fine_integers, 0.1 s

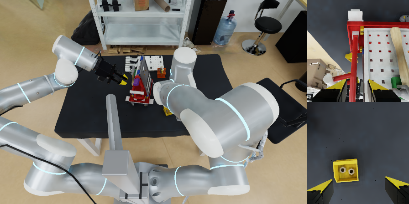R 447 -181 115, 3 1 -100, 31 -95 0, 72. L 511 112 223, -10 -80 -59, 99 -12 -1, 28. Camera -115 -42 965, 55 -1 -84, 1 -100 2
44702,-18080,11500,-30988,-4947,-517,7173,51133,11207,22283,17683,15844,-9059,2816

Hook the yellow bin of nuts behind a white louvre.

43651,-15897,9520,-30974,-5356,-99,7170,48620,9852,23075,18467,16294,-8200,2842
